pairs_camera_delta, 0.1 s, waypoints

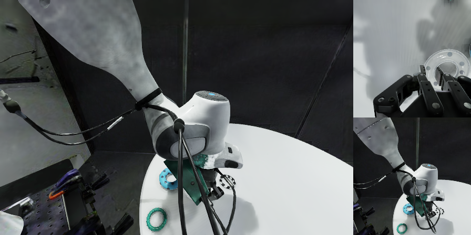R 85 257 437, 3 88 47, -54 -38 75, 24. Camera 473, -1 -88 -48

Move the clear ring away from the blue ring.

position x=+6 y=+9 z=+6 rotation rx=+0.7 ry=-1.3 rz=+0.7 grip=-17
